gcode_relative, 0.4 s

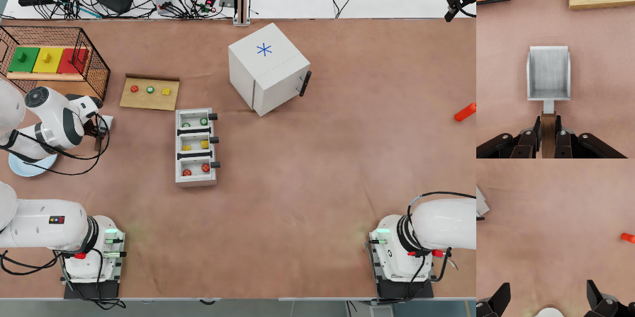R 474 -533 502, -4 0 -100, 7 -100 0, 89. L 377 569 34, 13 -2 -99, -15 -99 0, 19. Camera -90 27 1044, 34 0 -94, 0 -100 0

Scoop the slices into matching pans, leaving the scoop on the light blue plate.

T2 G91 G1 X25.4 Y-22.9 Z33.1 A1.1 B6.5 C0.6 S0.0
